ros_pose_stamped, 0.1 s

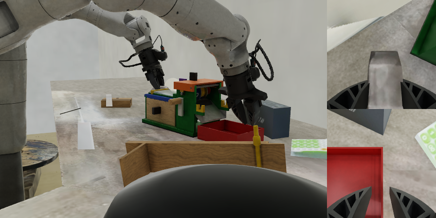R 615 -273 76, 40 13 -91, 30 -95 0, 24. L 561 245 102, 29 -29 -91, -71 -71 0, 37. Camera 49 -1060 294, 37 91 -19, 93 -37 0
right_pose: {position: {x: 0.6146, y: -0.2729, z: 0.0758}, orientation: {x: -0.965, y: -0.150, z: -0.213, w: 0.035}}
right_gripper: {position: 0.0242}
left_pose: {position: {x: 0.5610, y: 0.2445, z: 0.1020}, orientation: {x: 0.903, y: -0.375, z: 0.192, w: 0.081}}
left_gripper: {position: 0.0374}

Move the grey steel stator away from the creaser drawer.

right_pose: {position: {x: 0.6146, y: -0.2729, z: 0.0758}, orientation: {x: -0.965, y: -0.149, z: -0.214, w: 0.036}}
right_gripper: {position: 0.0254}
left_pose: {position: {x: 0.5595, y: 0.2440, z: 0.0992}, orientation: {x: 0.904, y: -0.375, z: 0.191, w: 0.081}}
left_gripper: {position: 0.0000}
